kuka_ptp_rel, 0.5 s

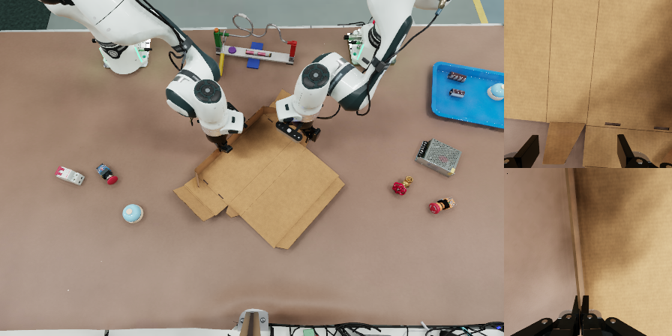R joints 22 30 23 -116 -20 142 -74, 423 -103 46, 0 0 -100, 74 68 0, 4. L joints -21 16 -22 -132 8 145 -11, 381 174 71, -5 -1 -100, -61 -79 4, 85. Camera 875 20 1044, -35 -1 -94, 0 100 -1

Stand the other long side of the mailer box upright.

R: PTP_REL {A1 0.01, A2 0.00, A3 -0.01, A4 0.00, A5 0.00, A6 0.01, A7 0.05}
R: GRIP(0.4)
L: PTP_REL {A1 0.22, A2 0.33, A3 -0.15, A4 -0.33, A5 0.25, A6 0.69, A7 0.05}
